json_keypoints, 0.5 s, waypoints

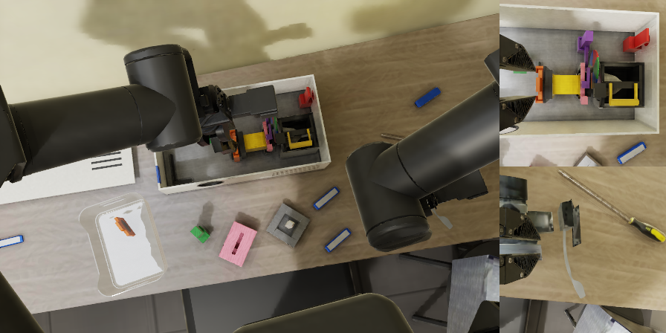R 221 -288 125, 6 -39 -92, -99 -17 0, 18. L 413 42 133, 0 -21 -98, -100 0 0, 32. Camera 202 34 990, 16 -3 -99, -16 -99 0
{"right": {"points": [213.2, -241.8, 235.4, 239.3, -285.0, 125.0, 202.2, -291.2, 125.0]}, "left": {"points": [412.6, 66.8, 250.5, 387.0, 41.4, 133.2, 438.9, 41.7, 133.3]}}

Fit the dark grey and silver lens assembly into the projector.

{"right": {"points": [213.6, -242.3, 236.2, 231.5, -286.6, 125.6, 211.8, -290.0, 125.6]}, "left": {"points": [412.3, 68.2, 265.9, 386.4, 42.3, 148.7, 438.7, 42.7, 148.7]}}
